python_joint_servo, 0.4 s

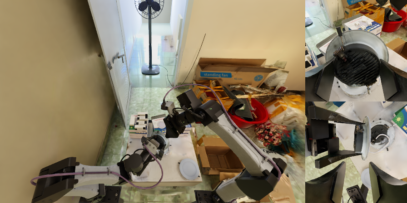R joints 38 91 106 -72 -27 -10, 228 -45 300, 11 65 -75, 84 -47 -29, 42. L joints -69 76 25 54 -34 6, 225 2 206, 82 -56 4, -56 -82 -8, 75. Camera -77 23 837, 69 3 -72, 4 -100 0
right.servo_j([0.655, 1.591, 1.842, -1.252, -0.465, -0.166])
right.gripper.move(0.042)
left.servo_j([-1.202, 1.321, 0.428, 0.937, -0.600, 0.106])
left.gripper.move(0.075)

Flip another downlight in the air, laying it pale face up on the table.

right.servo_j([0.660, 1.611, 1.847, -1.284, -0.473, -0.168])
right.gripper.move(0.041)
left.servo_j([-1.192, 1.298, 0.415, 0.968, -0.602, 0.102])
left.gripper.move(0.061)
